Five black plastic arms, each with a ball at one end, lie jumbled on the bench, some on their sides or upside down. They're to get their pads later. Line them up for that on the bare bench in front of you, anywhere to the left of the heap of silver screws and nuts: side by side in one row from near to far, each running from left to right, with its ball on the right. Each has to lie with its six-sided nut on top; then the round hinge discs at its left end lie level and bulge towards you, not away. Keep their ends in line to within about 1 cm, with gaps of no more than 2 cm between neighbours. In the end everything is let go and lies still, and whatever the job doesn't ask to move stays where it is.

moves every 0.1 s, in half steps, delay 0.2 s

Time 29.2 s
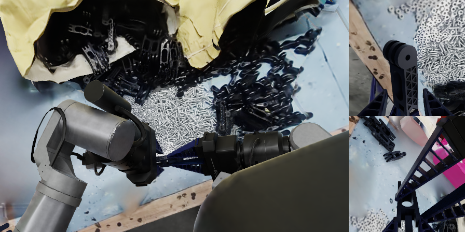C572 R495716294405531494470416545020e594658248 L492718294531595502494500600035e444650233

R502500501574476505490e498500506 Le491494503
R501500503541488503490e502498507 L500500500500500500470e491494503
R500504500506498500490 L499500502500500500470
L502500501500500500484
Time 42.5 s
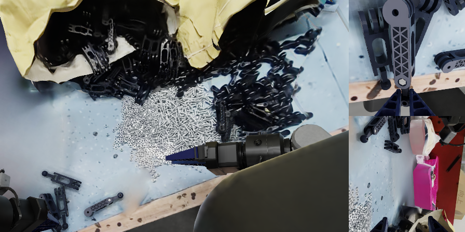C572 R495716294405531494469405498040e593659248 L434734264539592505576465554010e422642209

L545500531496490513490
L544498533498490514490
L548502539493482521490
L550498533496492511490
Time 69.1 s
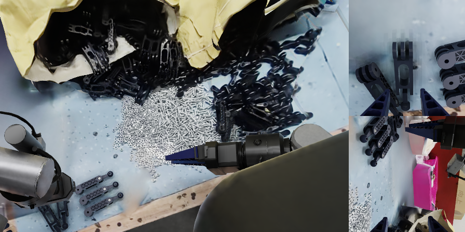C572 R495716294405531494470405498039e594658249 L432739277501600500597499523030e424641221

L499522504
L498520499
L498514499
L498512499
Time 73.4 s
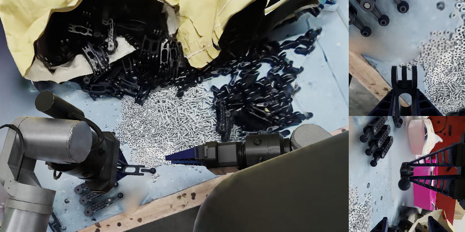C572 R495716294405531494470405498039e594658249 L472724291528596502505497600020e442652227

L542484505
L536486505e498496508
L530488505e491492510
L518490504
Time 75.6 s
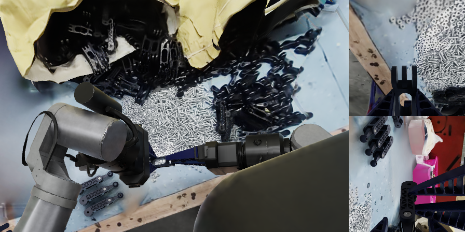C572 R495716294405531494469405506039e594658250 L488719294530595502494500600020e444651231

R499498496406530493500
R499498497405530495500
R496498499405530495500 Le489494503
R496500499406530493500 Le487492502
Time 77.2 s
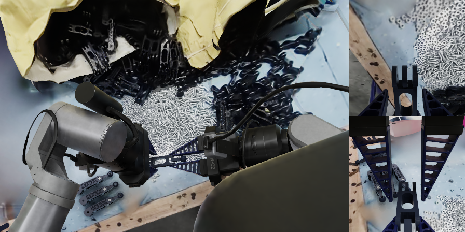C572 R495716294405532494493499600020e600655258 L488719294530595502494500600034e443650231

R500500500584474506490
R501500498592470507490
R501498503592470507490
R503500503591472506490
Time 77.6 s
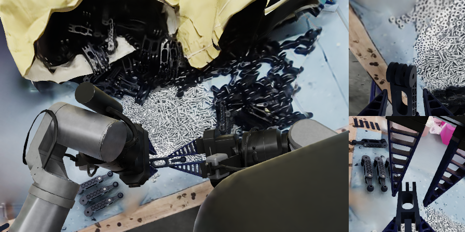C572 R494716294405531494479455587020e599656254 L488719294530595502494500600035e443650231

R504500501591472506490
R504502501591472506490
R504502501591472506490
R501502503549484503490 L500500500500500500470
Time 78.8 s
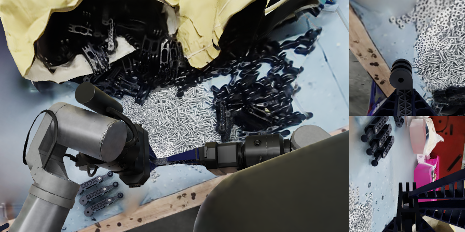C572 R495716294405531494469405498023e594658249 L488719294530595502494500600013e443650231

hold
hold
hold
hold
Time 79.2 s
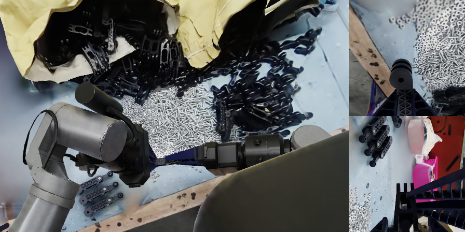C572 R495716294405531494470405498040e594658249 L488719294530595502494500600013e442650231

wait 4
L489502501
L479506500
L454514498
L437522494
L449518494
L453518495496488507490
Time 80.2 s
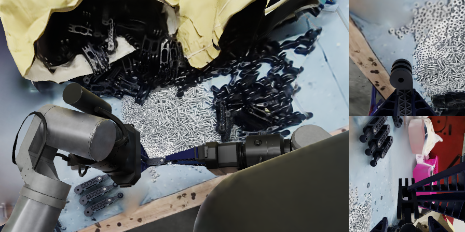C572 R495716294405531494469405498040e594658249 L482721294531595502495499600013e440650230

L442522496494482511490
L440522496494484511490
L442524496496484513490
L436526496494480517490
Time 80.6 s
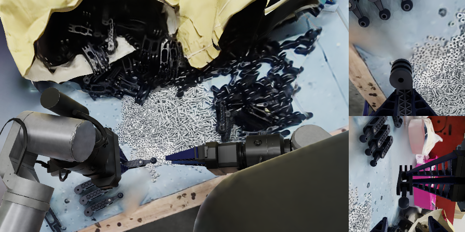C572 R495716294405531494469405498040e594658249 L469726293524597502485502599013e437649229

L447520494496482513490
L449520494496482513490
L439526495495478515490
L447520496496484513490
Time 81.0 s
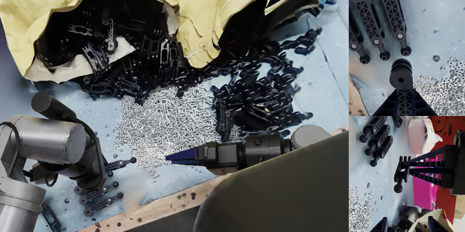C572 R495716294405531494469405498040e594658249 L459730292515599501473503596013e436648228

L448518498498484514490
L445520501500480515490
L447522496498482512490
L472526497500492506490
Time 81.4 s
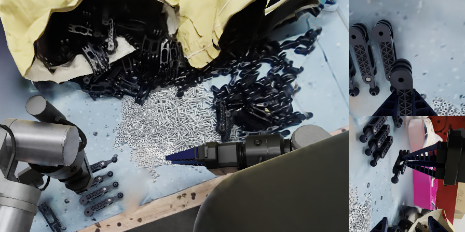C572 R495716294405531494469405498040e594658249 L448734292504600501460501592013e436648228

L490530499e518510504
L503528499e521510507
L505524497
L501518498
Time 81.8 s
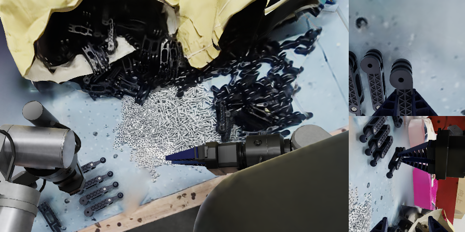C572 R495716294405531494469405498040e594658249 L442740292500600501455499589014e437649228

L502514501
L502512501
L504512501
L502506501
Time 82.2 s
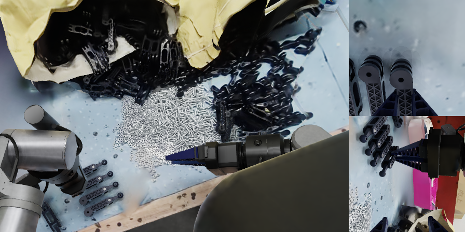C572 R495716294405531494469405498040e594658249 L442743291500600501454499589014e439649229

L501506503
L501510503
L504508501
L502502501500500500514
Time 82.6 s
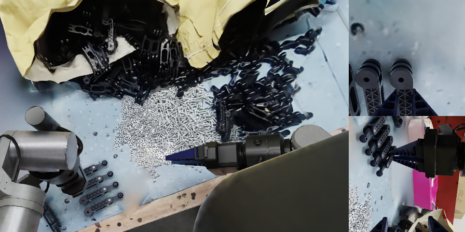C572 R495716294405531494469405498040e594658249 L442745291500600501454499589014e440650230

L502500501500500500506
hold
hold
hold
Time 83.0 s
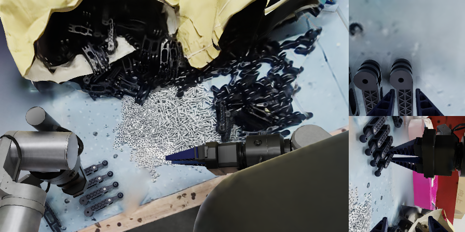C572 R495716294405531494469405498040e594658249 L442746292500600501454499589021e440650230

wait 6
L500486500
L500472500
L485454482500506500500
L474442462500512500500
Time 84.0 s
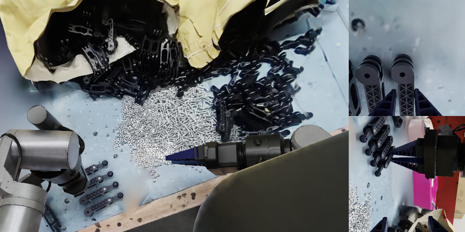C572 R495716294405531494469405498040e594658249 L443744292500600500455500589019e439649229

L464464449500516500522
L463490444500518500522
L459500437500518500512
L472500457500512500500
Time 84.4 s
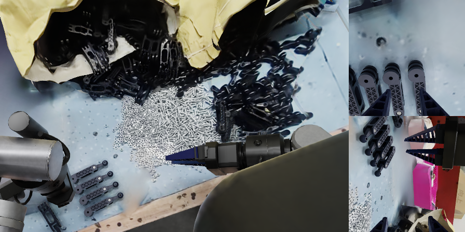C572 R495716294405531494469405498040e594658249 L437736284500600500463500593034e432648221

L470500457500512500500
L466498449503516499500
L456500440499516502500
L474498458500512500500
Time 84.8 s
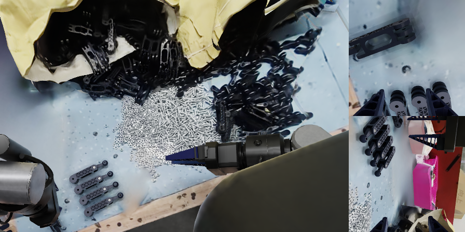C572 R495716294405531494469405498040e594658249 L430736272500600500476500597041e427646211

L489498482500548500500e491492489
L496498494500586500500e487488508
L498500499500596500500
L494500498499598502500
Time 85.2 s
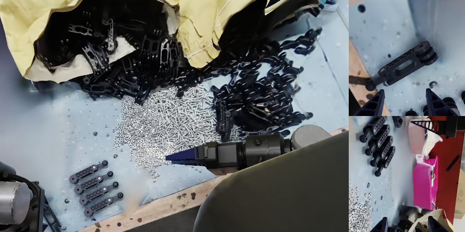C572 R495716294405531494469405498040e594658249 L427736267501600500514500599041e423643206

L496500499499598502500
L494500498500596500500
L494518498500552500500
L494532498499510502500
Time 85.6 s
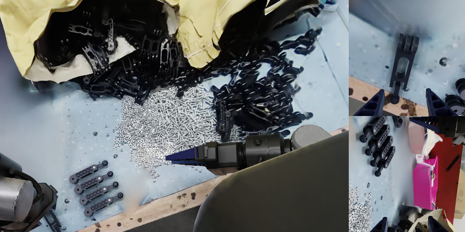C572 R495716294405531494469405498040e594658249 L427736267501600501578499563041e420640210

L499534496
L498526499
L498520499
L498518499
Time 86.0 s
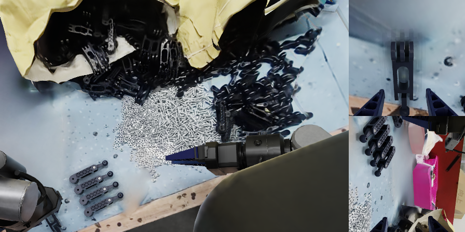C572 R495716294405531494469405498040e594658249 L426742267500600500581500559041e421641212

L498514499
L498512499
L498510499
L498510499
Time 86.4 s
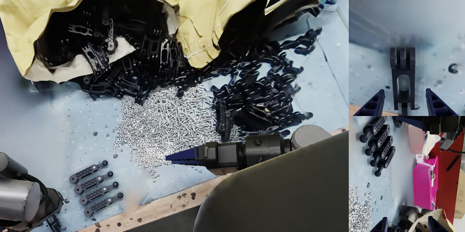C572 R495716294405531494469405498040e594658249 L426745267500600500581500559041e422642212

L498510499
L500508500
L500504500
hold
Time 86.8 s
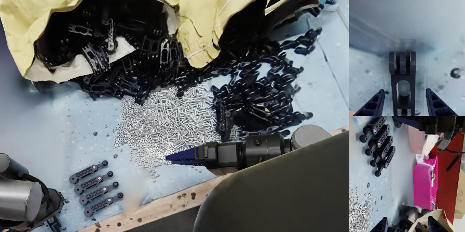C572 R495716294405531494469405498040e594658249 L426747266500600500581500559041e423642213

hold
hold
L498502499500500500468
L498502499500500500468
L500500500500500500481
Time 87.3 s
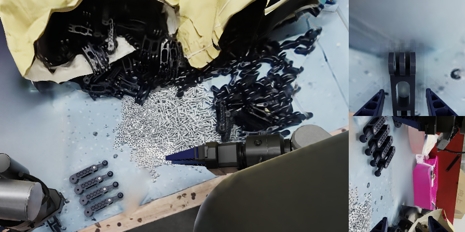C572 R495716294405531494469405498040e594658249 L426747267500600500581500559034e423643213

L502500501500500500490
L502500501500500500490
L500500500500500500490
L500488500
L500474500
L513454506499492497490
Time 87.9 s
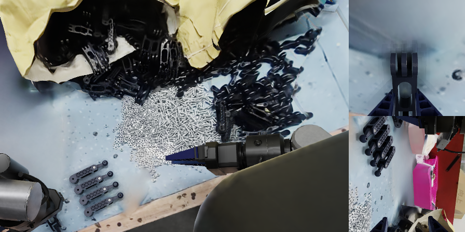C572 R495716294405531494469405498040e594658249 L426747267500600500581500559020e423642213

L527440513500484494490
L546452527502478492490
L553472530501470492490
L541486522501480492490
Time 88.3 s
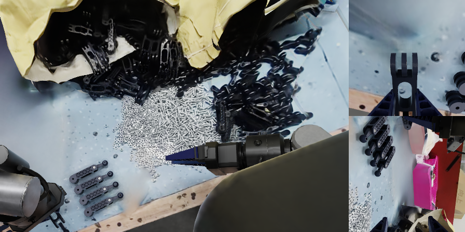C572 R495716294405531494469405498040e594658249 L430738268503600500575498566020e421641212

L539484523501480492490
L552482527499472491490
L545486525501482492490
L539484523498480493490
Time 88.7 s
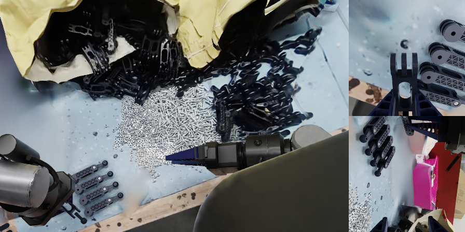C572 R495716294405531494469405498040e594658249 L440734273508600500561495579020e424642214

L550482527497470491490
L543486524498480493490
L539486521498480493490
L552482529497472491490
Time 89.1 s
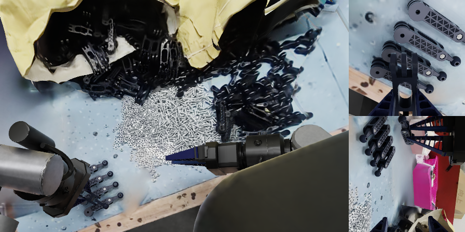C572 R495716294405531494469405498040e594658249 L451731279515599501545493589020e428645218

L539484523498482493490e525516512
L539484523496480492490e527516515
L551484525495470490490
L539488521496480492490
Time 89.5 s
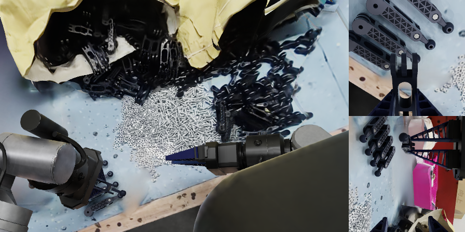C572 R495716294405531494469405498040e594658249 L459728283519598501531493595020e432648221

L535486522496480494490
L548482528492472491490
L539486521496482492490
L538488520496480494490
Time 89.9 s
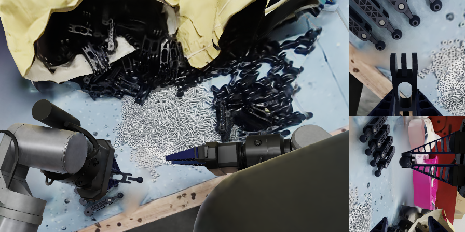C572 R495716294405531494469405498040e594658249 L469725288525597501512495599020e437650224

L547486524492472491490
L541486522494482492490
L529488509497492497490
L532488504
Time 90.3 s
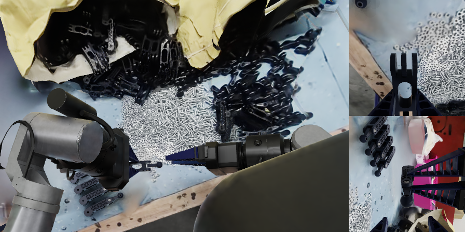C572 R495716294405531494469405498040e594658249 L479722293530595502496499600020e442651228

L533488502
L527490502
L520492502
L516494501e491492508
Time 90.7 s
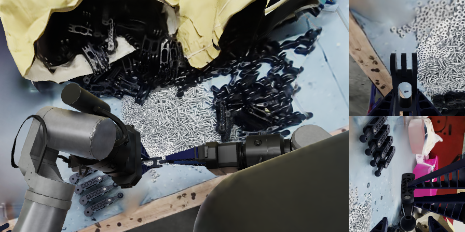C572 R495716294405531494469405498040e594658249 L485720294531595502493500600020e444652230

L512494502e487490506
L506496502
L508496501
L510494501
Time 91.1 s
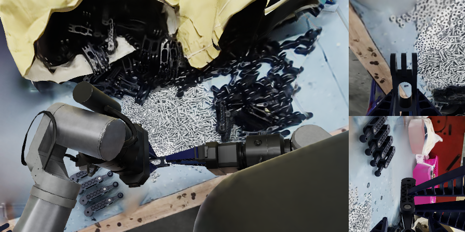C572 R495716294405531494469405498040e594658249 L488719294531595502493500600020e444651231

L512494502
L508496501
Le491494503
Le489494503
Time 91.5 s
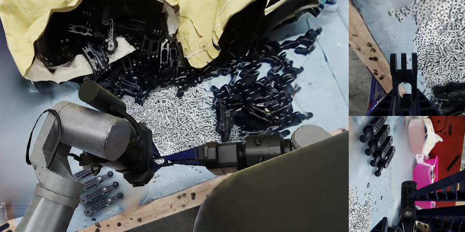C572 R495716294405531494469405498040e594658249 L490718294531595502493500600020e445651232

L494500500
hold
hold
hold
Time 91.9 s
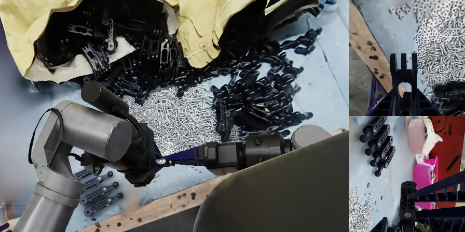C572 R495716294405531494469405498040e594658249 L491718294531595502494500600020e444651232

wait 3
R500500500457514497500
R500500500414528493500
R497500497405530495500
R497498497407530495500
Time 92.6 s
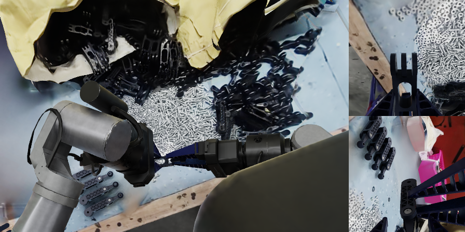C572 R495716295405531495469408523040e595658249 L491718294531595502494500600020e444650232

R496496501407530495500
R496496501405530495500
R496498499405530495500
R496498499408528493500
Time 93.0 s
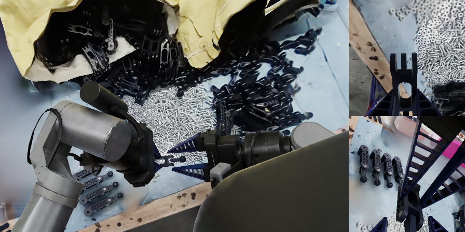C572 R495716294405531495480452585040e599656253 L491718294531595502494500600020e444650232

R496498499449514496470
R497500501490502499470 Le492494504
R498500499500500500482 Le492494504
R499500502500500500490
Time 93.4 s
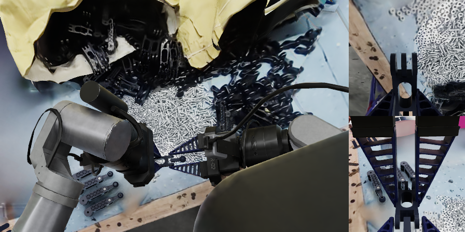C572 R495716294405531494494500600024e600655258 L491718294531595502493500600020e443650232

R500500500500500500490
R500500500500500500490
L500500500502500501516
L499500502502500501516
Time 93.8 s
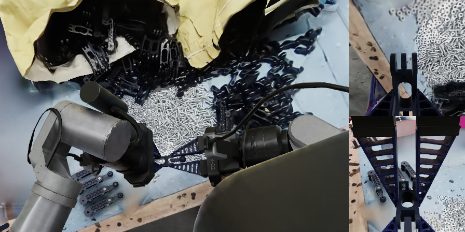C572 R495716294405531494493500600020e600655258 L491718294531595502493500600020e443650232

R500500500506498500490 L500502500500500500511
R500500500512496502490
R500500500549484503490
R498500499582474505490
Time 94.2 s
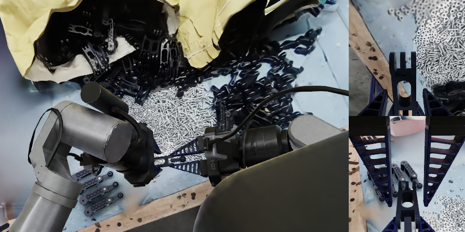C572 R495716294405531494492497600020e600655257 L491718294531595502494500600035e442650232

R498496499590472508490
R500496500592470508490
R502500501592470507490
R499500502591472506490
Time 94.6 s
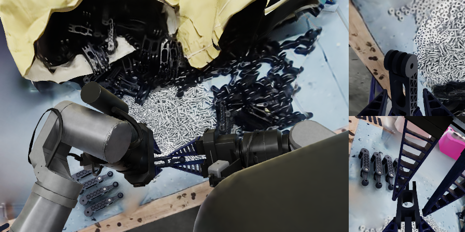C572 R495716294405531494475440576020e598656253 L491718294531595502494500600035e442650232

R500500500591472506490
R502500501591472506490
R502502501549484503490 L500500500500500500470
R501502503510498501490 L500500500500500500470
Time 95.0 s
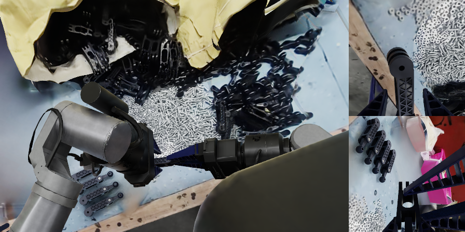C572 R495716294405531494468406511020e595658249 L491718294531595502494500600035e442650232

R499498502 L500500500500500500484
L499498502500500500493
L499498502500500500493
L500500500500500500493
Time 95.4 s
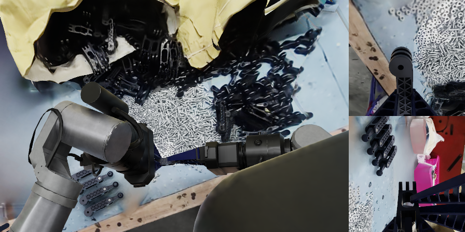C572 R495716294405531494469405498020e594658249 L491718294531595502494500600013e442650232

R499498497499500502521
R499498497499500502521
R500500500498500499514
hold
hold
